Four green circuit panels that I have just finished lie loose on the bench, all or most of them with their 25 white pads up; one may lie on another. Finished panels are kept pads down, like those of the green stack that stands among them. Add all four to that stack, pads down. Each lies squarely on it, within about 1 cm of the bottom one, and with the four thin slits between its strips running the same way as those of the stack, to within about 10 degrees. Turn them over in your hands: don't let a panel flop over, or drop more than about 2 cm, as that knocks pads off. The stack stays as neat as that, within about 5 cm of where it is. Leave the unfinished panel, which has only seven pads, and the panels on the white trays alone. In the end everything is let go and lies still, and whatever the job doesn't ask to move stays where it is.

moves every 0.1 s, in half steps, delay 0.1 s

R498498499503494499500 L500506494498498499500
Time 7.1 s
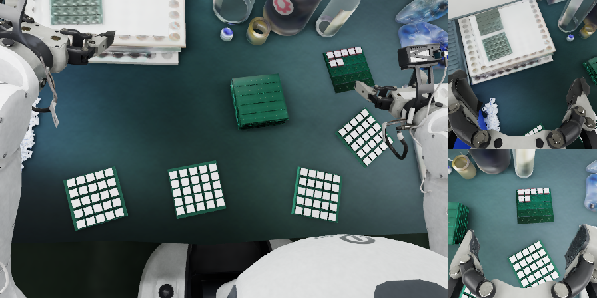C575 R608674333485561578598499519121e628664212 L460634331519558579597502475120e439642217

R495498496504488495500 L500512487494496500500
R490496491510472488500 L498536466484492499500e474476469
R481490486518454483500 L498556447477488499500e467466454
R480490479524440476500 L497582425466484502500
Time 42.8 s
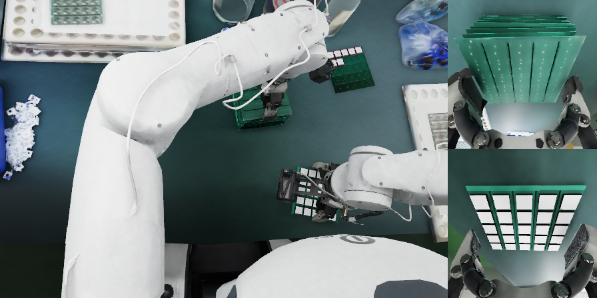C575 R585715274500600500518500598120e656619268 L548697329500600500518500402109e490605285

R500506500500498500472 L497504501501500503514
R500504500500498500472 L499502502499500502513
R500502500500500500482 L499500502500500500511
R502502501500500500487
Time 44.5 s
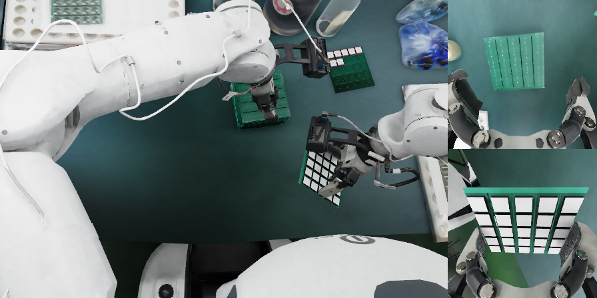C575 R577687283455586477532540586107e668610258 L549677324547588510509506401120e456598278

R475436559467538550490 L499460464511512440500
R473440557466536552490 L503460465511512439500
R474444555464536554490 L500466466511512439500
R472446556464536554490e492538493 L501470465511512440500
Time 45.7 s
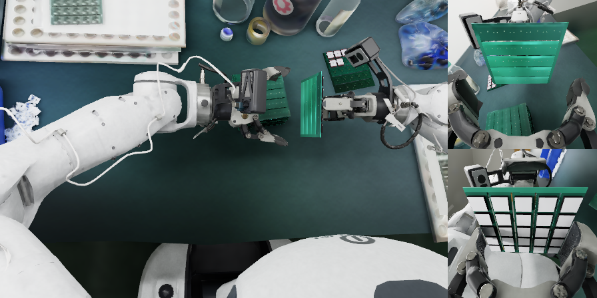C575 R560659309400501497500596526106e665622255 L556659309600501503502526404120e441621259

hold
hold
hold
hold
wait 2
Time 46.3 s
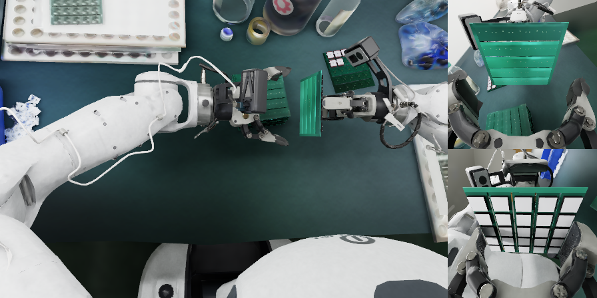C575 R560659310400501497500596526106e665623255 L556659309600501503503526404120e442622259

hold
L510500501
L520498502
L530498503
L534496505
L532496504
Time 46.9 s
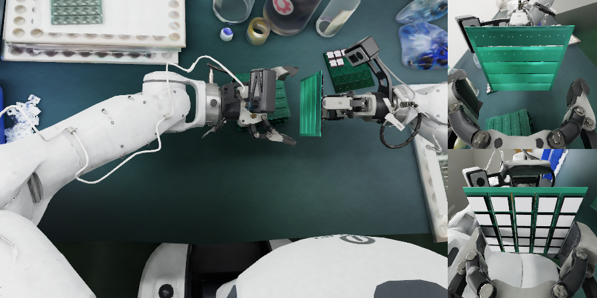C575 R560659310400501497500596527106e665623255 L560659310600501503503526404120e444623260

L528496505
L518498504
L510500501
L504500501502500501472
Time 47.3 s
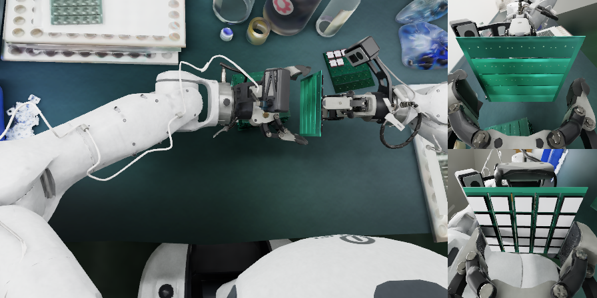C575 R560659309400501497500596527106e665623255 L565658310600500503502526404120e447624262

L501500503500500500472
L501500503500500500482
L499500502499500502485
L499500502499500502485
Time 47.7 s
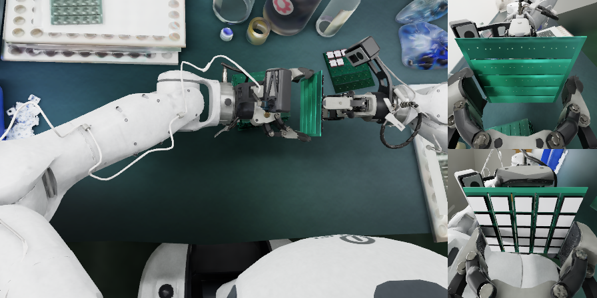C575 R560659310400501497500596526106e665623255 L565658310600500503502527404108e447624262

L500500500500500500485
hold
R498500499500500500515
R498500499500500500515
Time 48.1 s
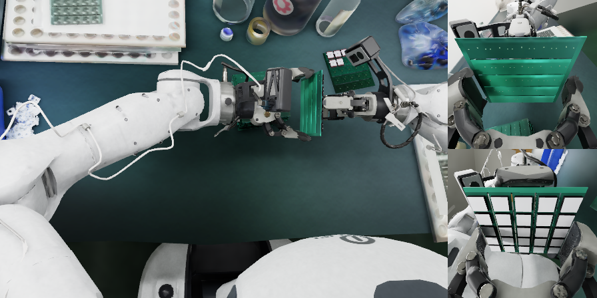C575 R560659310400500497500596526107e665623255 L565658310600501503502527404108e447624262

R503500499500500500512 L489500501501500503490
R508500501 L481500500
R527500500500500494500 L467506506510512516490
R543502503499500489500 L459512510518522529490
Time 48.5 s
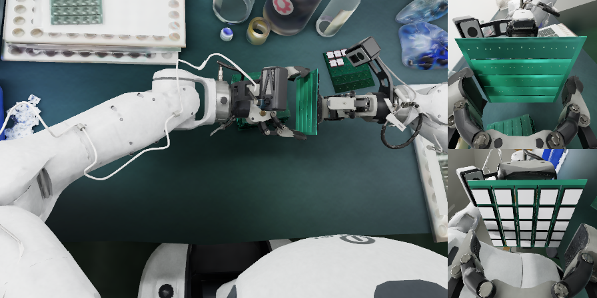C575 R561659309400501497500596526119e666622255 L563659310600504501500528404108e446622263

R557500506501502484500 L457514530530526545490
R561500505502502480500 L462518534535534555490
R563498506502500475500 L473518540539538561490
R561498505502500475500 L480516542539538561490
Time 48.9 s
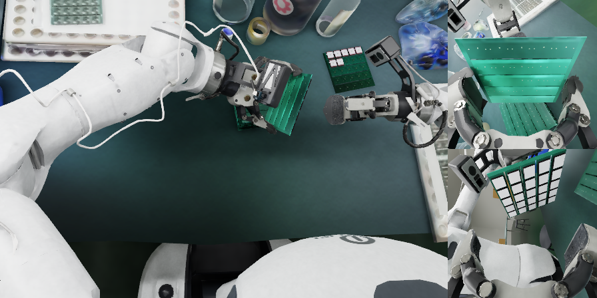C575 R572660309401514497512596526119e670617251 L554664314591538484467541415108e448611270

R559496506503502478500 L485520539539540561490
R557498506501502477500 L488522538539540561490
R556498503501500477500 L490526537539540561490
R555496505503500478500 L492528537539540561490e606410542
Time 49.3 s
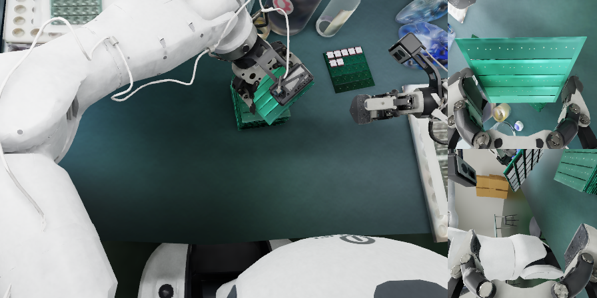C575 R583660310405530497528592527119e674611246 L550670322558578478428538441108e461597280

R555498505503500478500 L493532536537538562490e618414531
R553496504501502477500 L488534538539538563490
R543496503502502482500 L490538530532532552490
R534496505503500484500e505498485 L495540523525526541490
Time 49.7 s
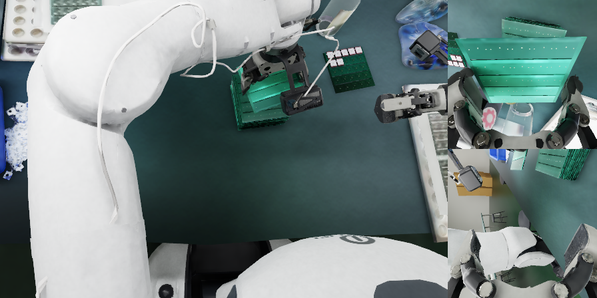C575 R594660310411545497542586527119e677607243 L549677329516598492405513471108e483584286

R520498502501500490500e502504492 L496534513515516526490e570484497
R510498501 L500524506506508513490e549484497
R505502497 L492508512504502506490
L494502506
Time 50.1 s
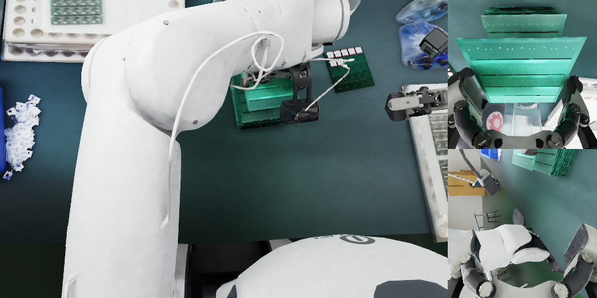C575 R597660310413550497547584528119e677607241 L549683330500600500402500482108e495582286

hold
hold
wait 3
L501512498
L501526496
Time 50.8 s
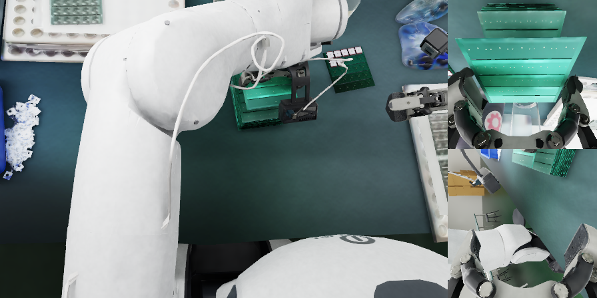C575 R597660310413550498547583528119e677607241 L548683331500600500402500481108e495582286

L501544490
L502552488e521516498
L500548487e526512498
L494540498
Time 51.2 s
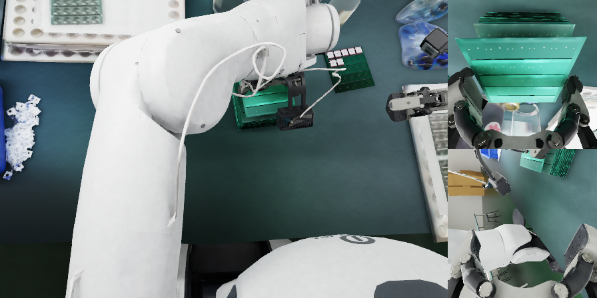C575 R597660310413550498547583528119e677607241 L549691329501600500402501481108e497586286

L495526503
L499518497
L500508500499500502514
L500504500499500502514e516494497
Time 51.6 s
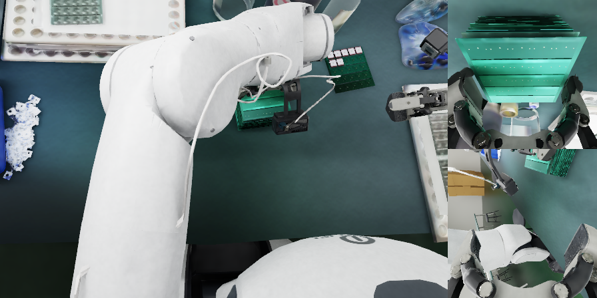C575 R597660310413550498547583528119e677607241 L548696329500600500402500481108e499588286

L500502500500500500511e513492498
L497500503
hold
hold
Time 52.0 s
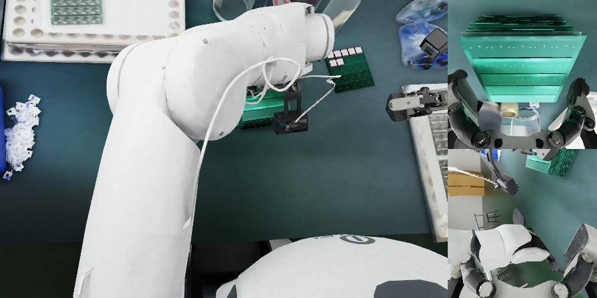C575 R597660310413550498547583528119e677607241 L548696329500600500402500481120e501587286

hold
L500492500
L500482500
L499454502
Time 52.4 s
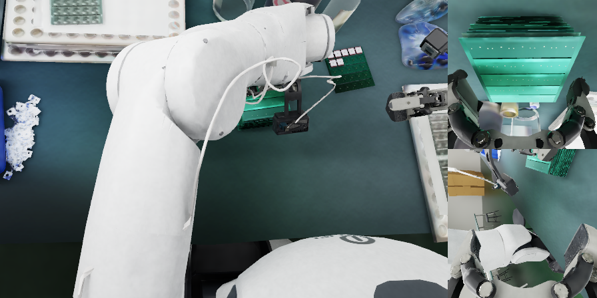C575 R597660310413550498547583528119e677607241 L548695329500600500402500481120e500586286

L499432502
L501420503
L501420503e504430487
L503440503e513442485
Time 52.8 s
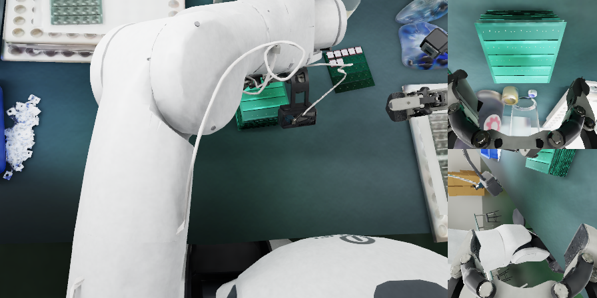C575 R597660310413550498547583528119e677607241 L548683329500600499402500481120e499577285

L498460508
L497484501
L500496500
hold
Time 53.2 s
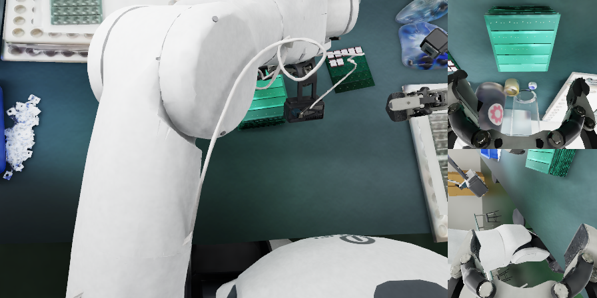C575 R597660310413550498547583528119e677607241 L548676329500600500402500481120e500570283

hold
hold
hold
hold
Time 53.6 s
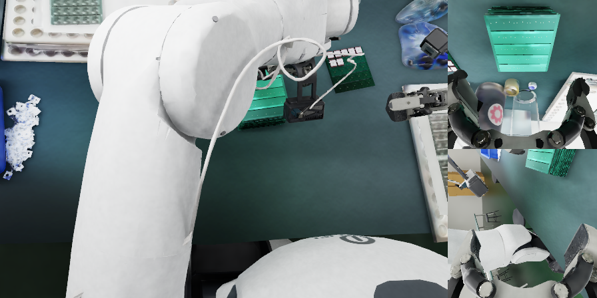C575 R597660310413550498547583528119e677607241 L548676329500600500402500481120e500570283

hold
hold
hold
hold
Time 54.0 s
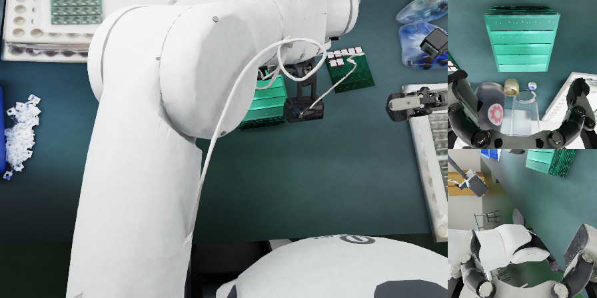C575 R597660310413550498547583528119e677607241 L548676329500600500402500481120e500570283

hold
hold
hold
hold
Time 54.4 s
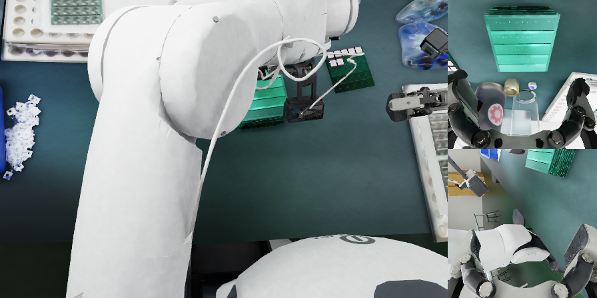C575 R597660310413550498547583528119e677607241 L548676329500600500402500481120e500570283

done
